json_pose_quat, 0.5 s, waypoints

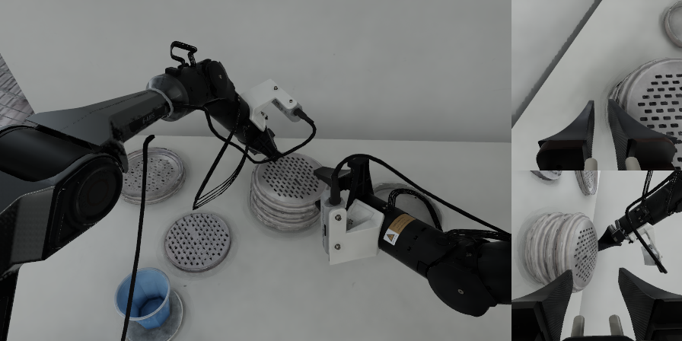R 346 -77 127, 80 51 -31, 26 17 95, 59. L 496 10 87, 31 -50 -81, -85 -52 -1, 16. Camera 23 48 496, 70 -3 -71, -1 -100 3
{"right": {"position": [0.346, -0.077, 0.127], "rotation": [0.284, 0.389, 0.709, 0.516], "gripper": 0.059}, "left": {"position": [0.496, 0.010, 0.087], "rotation": [0.147, 0.829, -0.467, 0.269], "gripper": 0.016}}

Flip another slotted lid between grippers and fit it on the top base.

{"right": {"position": [0.343, -0.078, 0.142], "rotation": [0.266, 0.402, 0.733, 0.481], "gripper": 0.061}, "left": {"position": [0.492, 0.008, 0.099], "rotation": [0.146, 0.830, -0.464, 0.273]}}
